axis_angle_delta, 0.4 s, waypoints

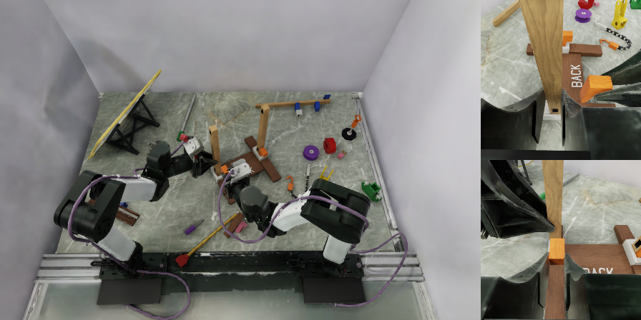R 274 20 121, 88 46 -8, 47 -88 2, 18. L 326 66 125, 46 -87 -15, -88 -47 2, 20. Camera -180 -11 963, 51 -2 -86, -1 -100 1

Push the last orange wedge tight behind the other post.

right position: 2.0 1.6 -0.5; rotation: 0.79 -0.46 0.40 2.3; gripper: 0.0
left position: 0.3 0.2 -0.1; rotation: 0.50 -0.50 0.70 1.6; gripper: 0.0
